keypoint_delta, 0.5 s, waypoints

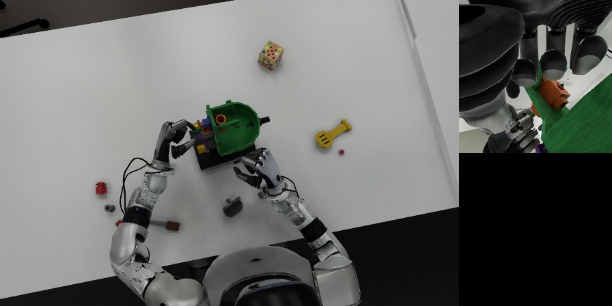R 13 707 143, -97 12 20, -3 80 -60, 15, tips -7 -84 130, -9 -112 130, 2 -77 89, 16 -82 84, 33 -86 75. L -82 679 223, 95 2 31, -26 -50 82, 7, tips -3 85 130, -5 105 129, 3 80 84, 18 83 80, 32 84 73. Camera 864, 0 97 24, 100 0 0

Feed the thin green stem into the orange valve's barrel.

R500500500500497503500504497t500499500i500500500r500500500 L503500501497493511504507488t499497502i500504502r500500500
